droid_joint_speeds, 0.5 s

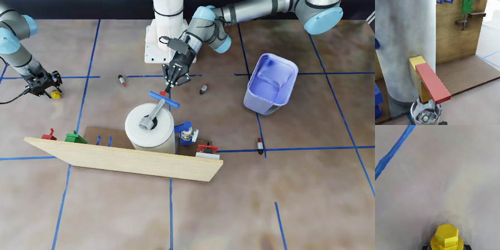R joints 33 -107 106 -51 112 28, 295 -526 16, -1 -1 -100, 60 -80 0, 46. L joints -8 -120 -94 -145 -53 -38, 381 -6 142, 69 -49 -54, -58 -82 0, 0. Camera 849 21 817, -42 6 -91, 5 100 4

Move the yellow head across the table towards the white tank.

[0.00, 0.00, 0.00, 0.00, 0.00, 0.00, 0.93, 0.00, 0.00, 0.00, 0.00, 0.00, 0.00, 1.00]
